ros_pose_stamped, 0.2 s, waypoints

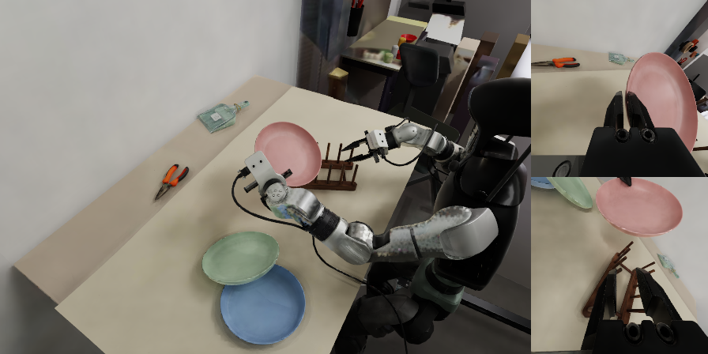R 314 -89 136, 76 52 -40, 65 -52 56, 25. L 464 119 172, 75 -60 -27, -47 -78 41, 4. Camera 93 643 753, 40 -60 -69, -83 -56 0
right_pose: {position: {x: 0.3139, y: -0.0887, z: 0.1361}, orientation: {x: 0.678, y: 0.492, z: 0.546, w: 0.015}}
right_gripper: {position: 0.0253}
left_pose: {position: {x: 0.4637, y: 0.1195, z: 0.1716}, orientation: {x: 0.793, y: -0.091, z: 0.510, w: 0.320}}
left_gripper: {position: 0.0041}

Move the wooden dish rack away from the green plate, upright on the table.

right_pose: {position: {x: 0.3064, y: -0.1546, z: 0.1363}, orientation: {x: 0.736, y: 0.378, z: 0.559, w: -0.050}}
right_gripper: {position: 0.0264}
left_pose: {position: {x: 0.4637, y: 0.1195, z: 0.1716}, orientation: {x: 0.793, y: -0.092, z: 0.509, w: 0.320}}
left_gripper: {position: 0.0000}
